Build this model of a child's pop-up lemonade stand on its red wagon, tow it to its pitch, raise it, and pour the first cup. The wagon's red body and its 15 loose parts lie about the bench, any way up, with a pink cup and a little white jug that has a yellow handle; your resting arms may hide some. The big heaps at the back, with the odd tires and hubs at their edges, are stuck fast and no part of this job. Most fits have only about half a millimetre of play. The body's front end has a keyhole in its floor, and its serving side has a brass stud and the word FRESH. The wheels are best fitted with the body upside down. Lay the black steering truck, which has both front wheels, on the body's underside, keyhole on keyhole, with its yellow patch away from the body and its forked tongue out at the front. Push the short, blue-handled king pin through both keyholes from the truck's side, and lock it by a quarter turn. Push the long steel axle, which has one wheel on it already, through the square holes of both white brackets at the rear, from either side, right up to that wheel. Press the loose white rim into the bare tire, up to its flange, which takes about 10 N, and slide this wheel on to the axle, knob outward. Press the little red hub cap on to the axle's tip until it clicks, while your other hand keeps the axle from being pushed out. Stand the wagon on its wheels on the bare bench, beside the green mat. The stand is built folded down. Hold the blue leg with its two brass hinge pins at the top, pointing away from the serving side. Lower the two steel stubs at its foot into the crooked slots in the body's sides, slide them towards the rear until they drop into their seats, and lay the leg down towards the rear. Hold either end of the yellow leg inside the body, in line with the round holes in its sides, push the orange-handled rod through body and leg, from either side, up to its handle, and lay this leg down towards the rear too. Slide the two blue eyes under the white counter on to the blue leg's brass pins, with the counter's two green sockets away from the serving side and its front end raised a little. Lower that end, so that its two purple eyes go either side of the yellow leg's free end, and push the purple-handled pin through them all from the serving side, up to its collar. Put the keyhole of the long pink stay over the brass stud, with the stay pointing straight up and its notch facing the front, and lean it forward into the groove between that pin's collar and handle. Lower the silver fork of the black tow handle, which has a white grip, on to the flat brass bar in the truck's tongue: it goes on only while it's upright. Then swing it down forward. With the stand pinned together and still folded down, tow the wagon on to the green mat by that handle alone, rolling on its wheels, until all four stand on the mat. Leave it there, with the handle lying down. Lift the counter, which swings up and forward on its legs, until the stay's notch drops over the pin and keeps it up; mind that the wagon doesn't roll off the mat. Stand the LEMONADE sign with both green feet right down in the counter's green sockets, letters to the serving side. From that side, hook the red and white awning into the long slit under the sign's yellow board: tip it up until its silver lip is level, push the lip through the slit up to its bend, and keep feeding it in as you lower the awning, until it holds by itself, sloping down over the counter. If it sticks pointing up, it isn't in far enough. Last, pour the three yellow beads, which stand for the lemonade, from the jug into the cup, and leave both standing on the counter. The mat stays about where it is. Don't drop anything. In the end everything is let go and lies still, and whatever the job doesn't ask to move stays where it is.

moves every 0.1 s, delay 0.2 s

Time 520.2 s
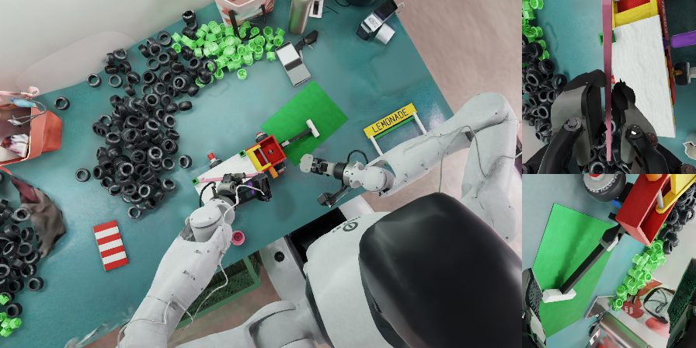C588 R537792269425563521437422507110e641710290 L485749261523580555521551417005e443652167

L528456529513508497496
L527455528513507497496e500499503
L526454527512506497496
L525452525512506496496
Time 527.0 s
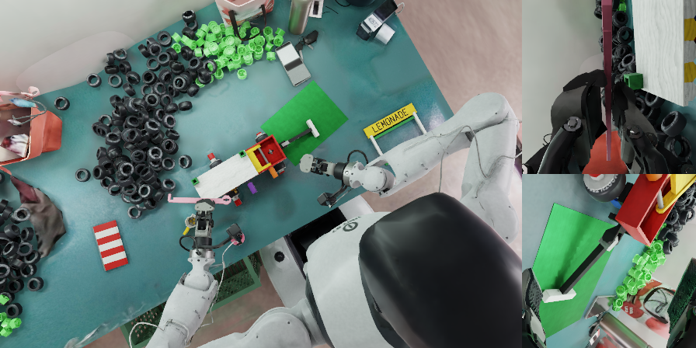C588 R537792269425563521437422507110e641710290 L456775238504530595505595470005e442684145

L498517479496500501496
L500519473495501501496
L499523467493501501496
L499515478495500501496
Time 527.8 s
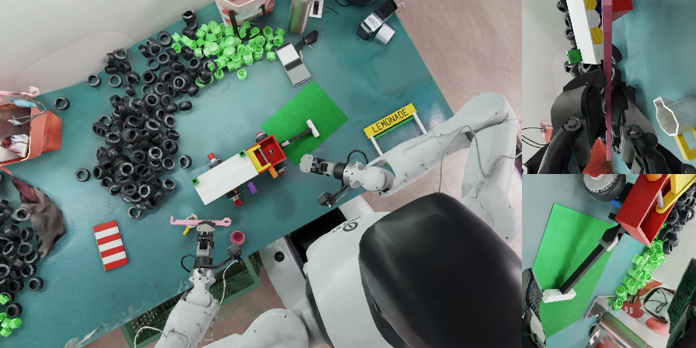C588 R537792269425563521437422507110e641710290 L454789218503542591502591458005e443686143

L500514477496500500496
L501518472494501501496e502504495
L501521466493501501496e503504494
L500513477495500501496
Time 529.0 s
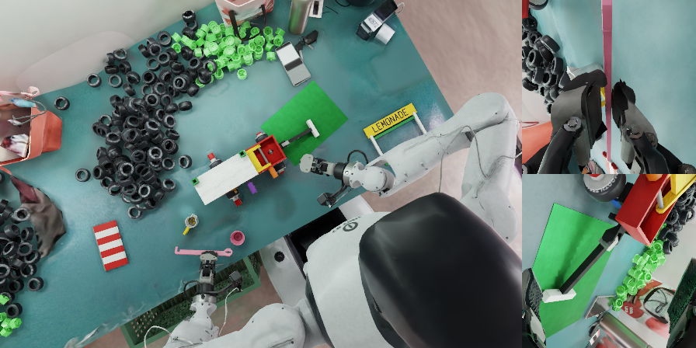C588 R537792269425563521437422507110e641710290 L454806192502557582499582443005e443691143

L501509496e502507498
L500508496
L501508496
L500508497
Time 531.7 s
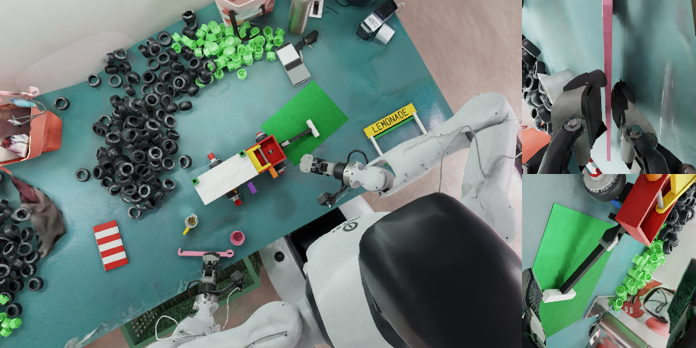C588 R537792269425563521437422507110e641710290 L454815190502559581499581441007e444699146

hold
hold
hold
hold
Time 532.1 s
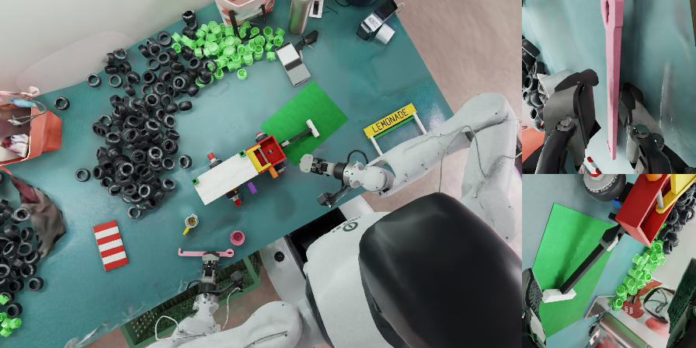C588 R537792269425563521437422507110e641710290 L454815190502559581499581441017e444699145

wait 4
L499487482
L499474464
L497483470
L498495489
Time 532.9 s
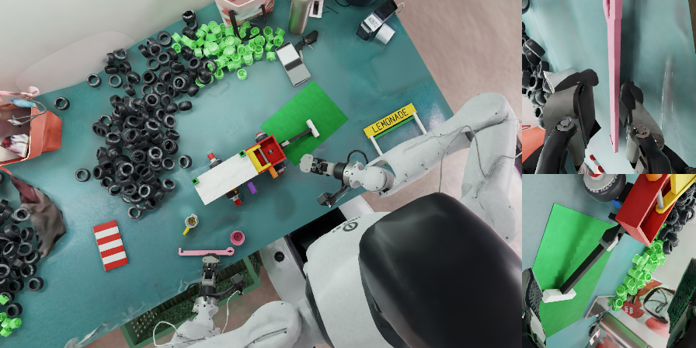C588 R537792269425563521437422507110e641710290 L454809183503559581498581442017e445696142

hold
hold
hold
hold
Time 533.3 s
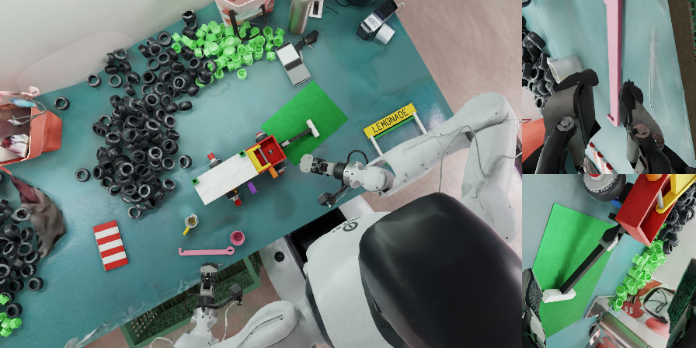C588 R537792269425563521437422507110e641710290 L454808181503559581499581441017e446693137

L502501513502496499500e501504500
L507499547506489495500e500510505
L518494586509482489500e498517513
L530484610511480483500e496521520
L542474609510483480500e495520524
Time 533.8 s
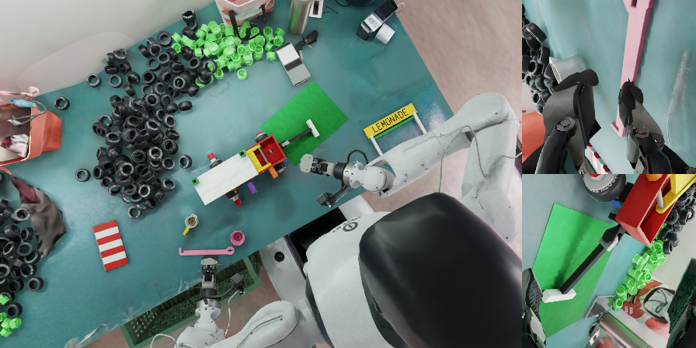C588 R537792269425563521437422507110e641710290 L455808197493555583514583446017e446696140

L545471589507489481500e495515524
L534477556504495487500e496508517
L515489523502499495500e498503508
L503497505
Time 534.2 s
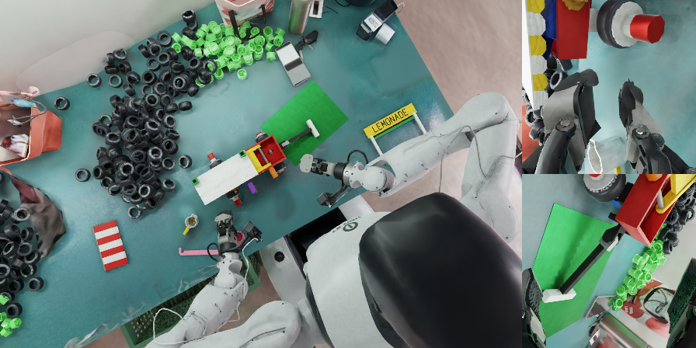C588 R537792269425563521437422507110e641710290 L471799233490549586543580459017e444702147

hold
hold
hold
hold
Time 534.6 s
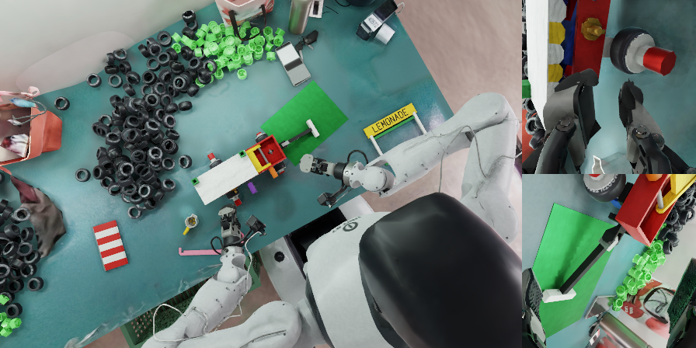C588 R537792269425563521437422507110e641710290 L472798234490549587544580460017e444703149

L504505498497499497500e500501502
L514516495492495490500e499504507
L523521493489493486500e499507512
L523515495492496488500e499506510
L511506499497499495500e499502505
L503501501
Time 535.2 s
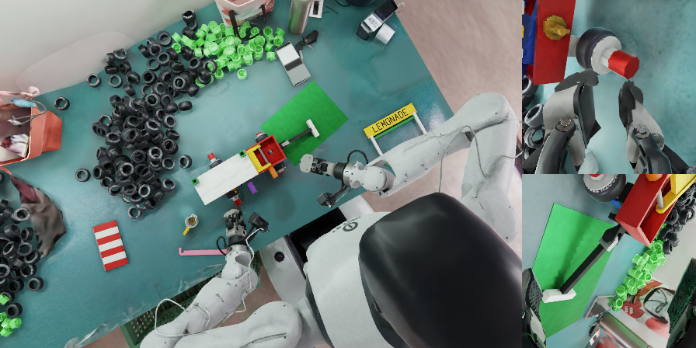C588 R537792269425563521437422507110e641710290 L478805231492561579559566454017e444704151

hold
hold
hold
hold
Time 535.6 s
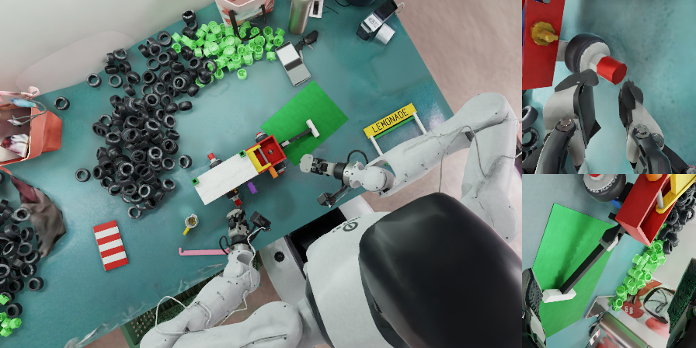C588 R537792269425563521437422507110e641710290 L479806231493562578560566454017e443704152

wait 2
L501501500499500499500e500499501
L505503500497499496500e499499503
L510505499495498493500e498499507
L516507498493498490500e497498511
L520508497490498488500e496497515
L523507496489497487500e495495517
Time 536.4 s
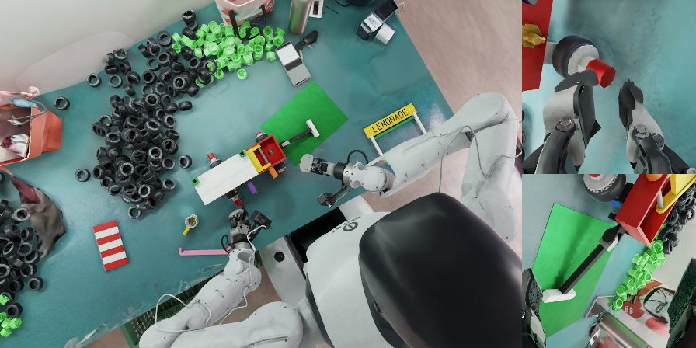C588 R537792269425563521437422507110e641710290 L482808230497568573567556451017e443704155

L525504494488497486500e495494518
L527503490487498486500e495492519
L525500489487497486500e495490519
L524498487486497486500e495489519
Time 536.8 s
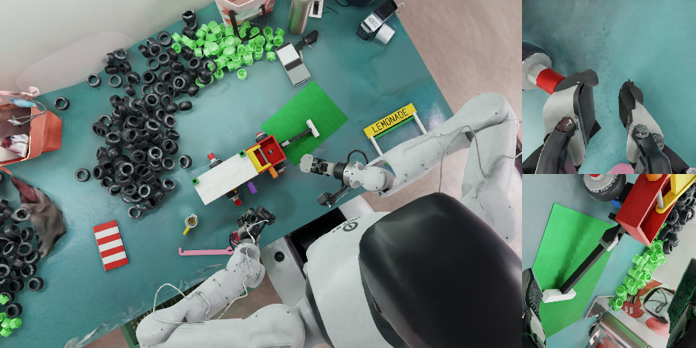C588 R537792269425563521437422507110e641710290 L493812226509581559579531446017e441701162

L521496486487497488500e496488517
L517495487489497490500e497489515
L514495488491497492500e497490512
L509495492493498494500e498492509
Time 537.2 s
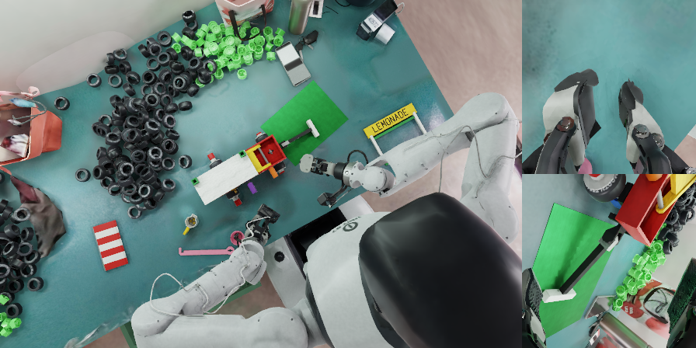C588 R537792269425563521437422507110e641710290 L502811219522588542585504448017e439697168

L506497495496499496500e499494506
L501498499e500498503
hold
hold
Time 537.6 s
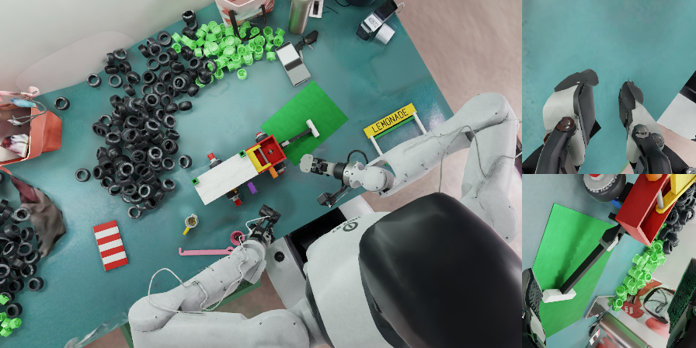C588 R537792269425563521437422507110e641710290 L504810217526589537586496449017e439695171

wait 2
L501500500e500500501
L501500498498499499500e500500502
L502501495497498498500e500498503
L503501493496498498500e500498505
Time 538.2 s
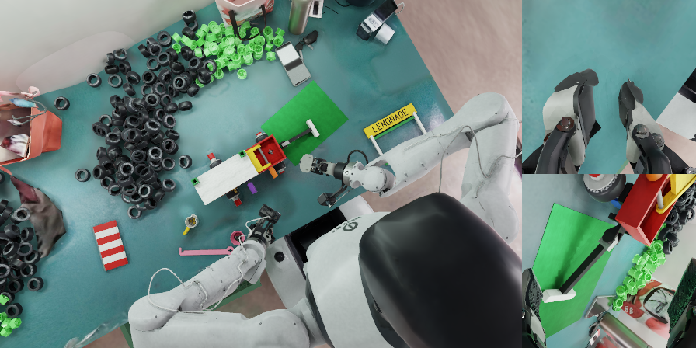C588 R537792269425563521437422507110e641710290 L504810216526589536586495450017e439694172

L504500490494497497500e500497506
L505499489493496496500e499495507
L505499488492495495500e499494508
L505499486490494495500e500493509
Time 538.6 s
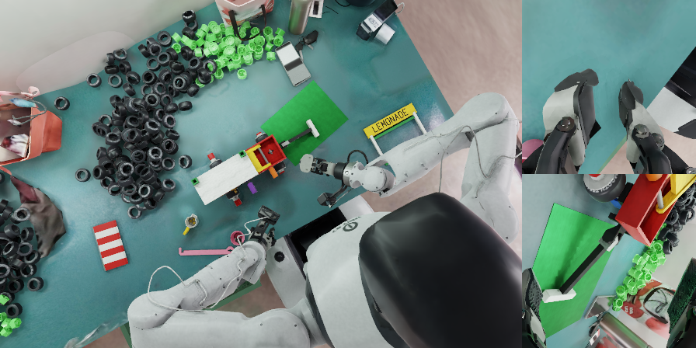C588 R537792269425563521437422507110e641710290 L506810212529591530589487456017e438693174

L504498485490493495500e500492509
L504497484489492495500e500491510
L502496483488490495500e500489511
L501495484488489495500e500488511
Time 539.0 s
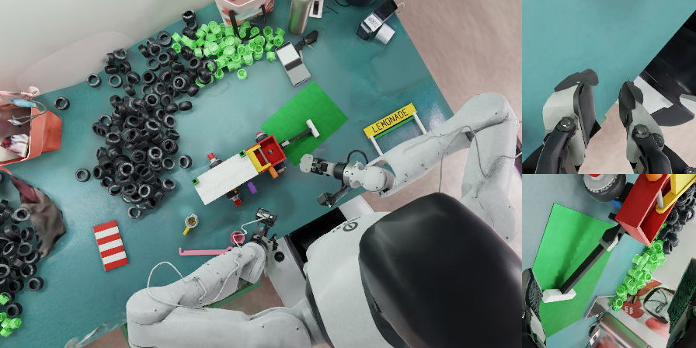C588 R537792269425563521437422507110e641710290 L508810205533592519591473470017e438690177

L499494484488488496500e500487511
L497493485488487496500e501486511
L495493486488486497500e501484511
L492493488488484499500e502484511
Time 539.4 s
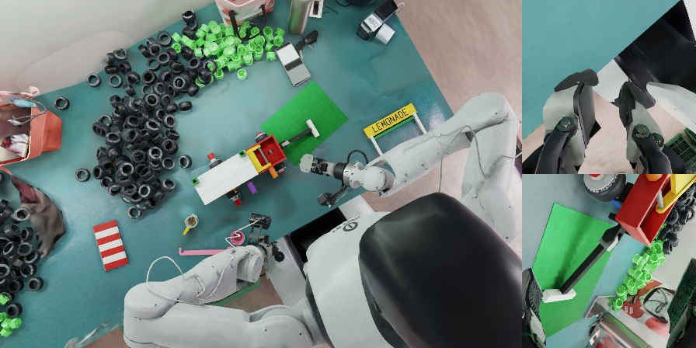C588 R537792269425563521437422507110e641710290 L508807198538592508592462494017e438684182

L491492489488483499500e502483510
L489491491488482500500e502481509
L485492493489481501500e503480509
L483492495490480502500e504480508
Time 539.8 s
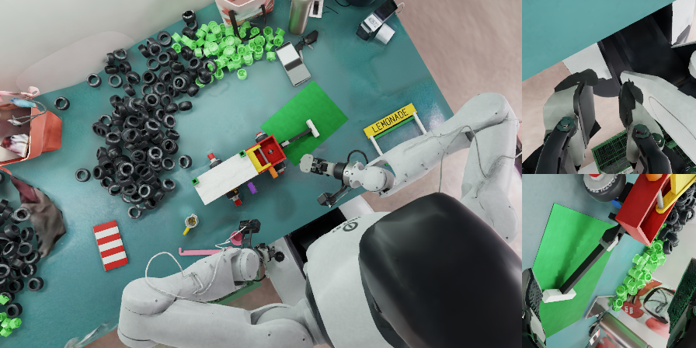C588 R537792269425563521437422507110e641710290 L505804193539592501589462526017e439677185

L479492496490479504500e504479507
L477492497491479505500e505479507
L475493499492479506500e505479506
L473493499493478506500e506480505
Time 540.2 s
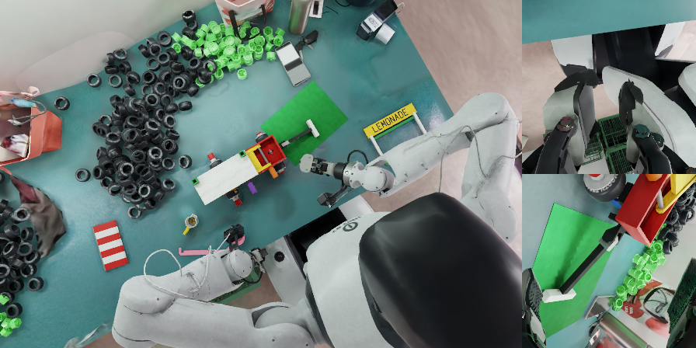C588 R537792269425563521437422507110e641710290 L497801191535594499576472558017e441669188

L472492500494478507500e506479504
L470492499495479508500e506480503
L470492499496479508500e506481502
L469492498496479509500e506482501
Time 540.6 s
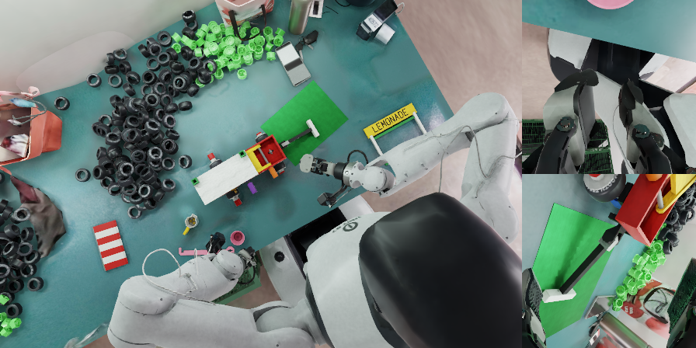C588 R537792269425563521437422507110e641710290 L486798190526597500554485583017e443661190

L470492498496481509500e506483501
L471492498497482508500e506484500
L472492498498484508500e506486500
L474492497498485508500e506487500
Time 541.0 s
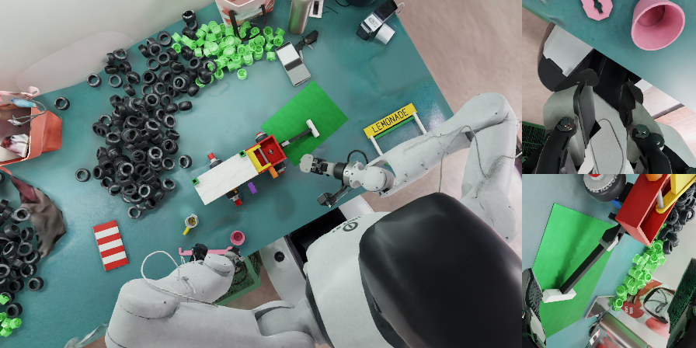C588 R537792269425563521437422507110e641710290 L474794189514599501528495596017e446655190

L478492497499487507500e505489499
L482493497499490506500e504491499
L485495497499491504500e504493499
L489496499500494503500e503495500
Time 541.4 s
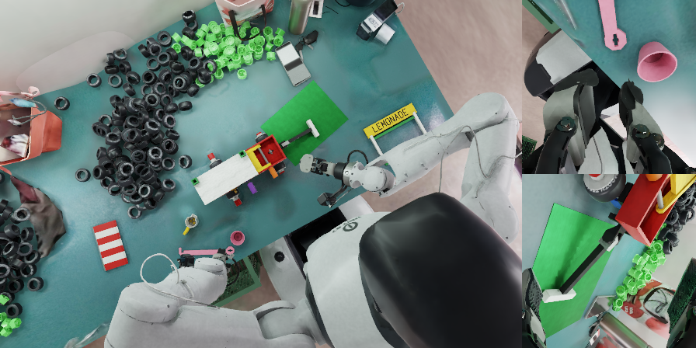C588 R537792269425563521437422507110e641710290 L464791188504600500509500600017e447650190

L493497499500497502500e502497500
L496499500e501499500
hold
hold
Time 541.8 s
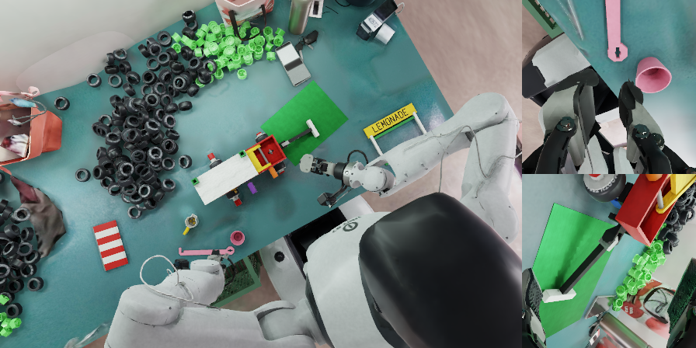C588 R537792269425563521437422507110e641710290 L462790187501600500503500600017e448649190

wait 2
L500508500500500500522
L500514500500500500522
L501515500500500500514
L500513500
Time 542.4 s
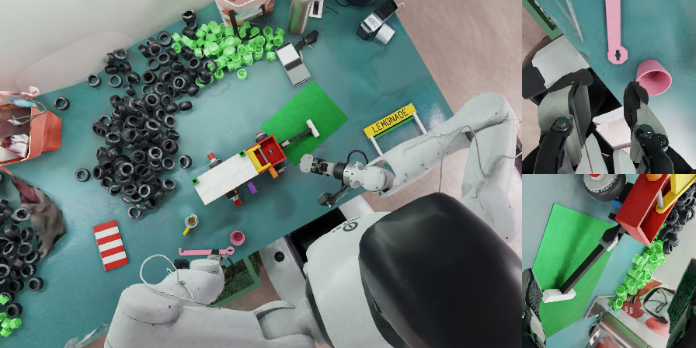C588 R537792269425563521437422507110e641710290 L461793187501600500503500600036e447651190

L501511500
L500509500
L500508500
L500507500
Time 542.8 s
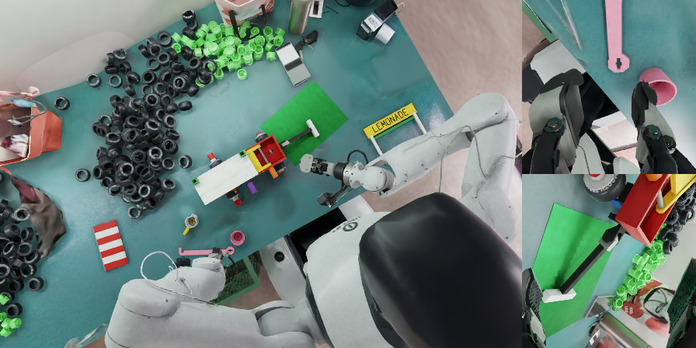C588 R537792269425563521437422507110e641710290 L461797187501600500503500600039e445656191

L501507500
L500506500
L500503500
hold
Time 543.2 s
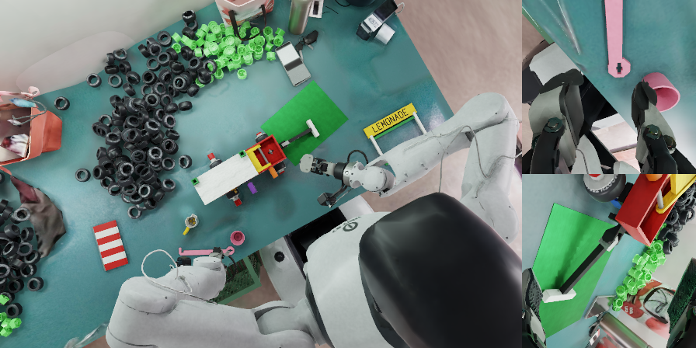C588 R537792269425563521437422507110e641710290 L461800187501600500503500600039e444659191

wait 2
L503513503500499500500
L505523504500498500500
L506523503500498500500
L505519502500498500500
